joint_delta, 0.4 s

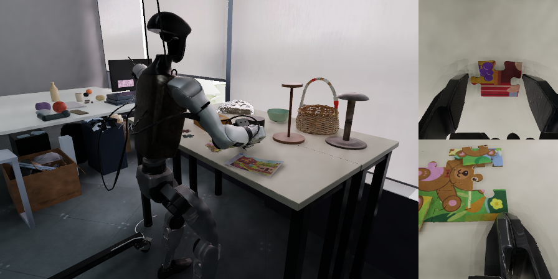R joints -35 -33 22 20 8 6 62, 306 -52 11, 19 82 -54, 98 -20 4, 0. L joints -57 96 -94 29 -9 -38 -41, 174 395 20, 4 -1 -100, -98 19 -4, 58. Camera -397 -835 400, 54 77 -33, 82 -58 0

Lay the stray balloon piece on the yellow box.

L508508493470496530500499
